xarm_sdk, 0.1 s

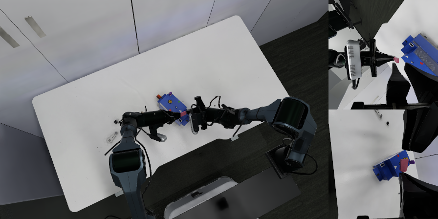R 334 -54 151, 52 39 -76, 84 -12 52, 4. L 339 13 181, -11 -85 -52, 52 39 -76, 25. Camera 132 192 1229, 23 -13 -96, -43 -90 2
right.set_servo_cartesian([333.9, -53.8, 150.7, 145.4, -22.8, 97.1])
right.set_gripper_position(32)
left.set_servo_cartesian([338.7, 12.9, 180.7, -124.2, 23.6, 157.0])
left.set_gripper_position(210)

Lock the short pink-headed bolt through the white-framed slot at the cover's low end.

right.set_servo_cartesian([333.5, -53.7, 152.6, 145.3, -23.2, 97.2])
right.set_gripper_position(0)
left.set_servo_cartesian([338.7, 12.9, 180.9, -124.2, 23.6, 157.1])
left.set_gripper_position(211)
